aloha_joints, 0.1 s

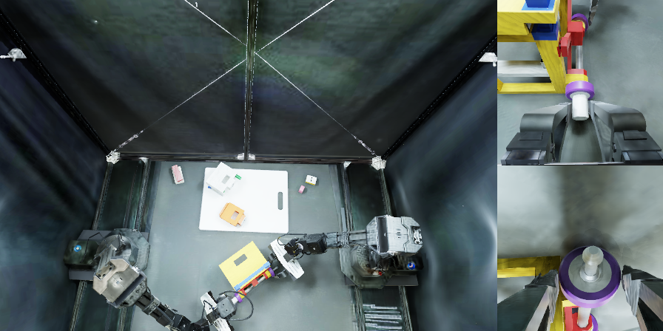R joints -6 4 46 51 25 95, -45 -108 27, -30 38 -88, -80 -60 1, 38. L joints -39 29 19 68 51 -126, -154 36 20, 44 -61 -65, -81 -59 0, 19. Camera -177 10 1254, 42 -2 -91, 2 -100 3
[-0.683, 0.499, 0.340, 1.184, 0.898, -2.196, 0.30, -0.099, 0.075, 0.798, 0.893, 0.442, 1.651, 0.60]

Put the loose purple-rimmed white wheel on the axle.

[-0.678, 0.496, 0.343, 1.186, 0.896, -2.196, 0.00, -0.097, 0.075, 0.799, 0.891, 0.439, 1.656, 0.78]
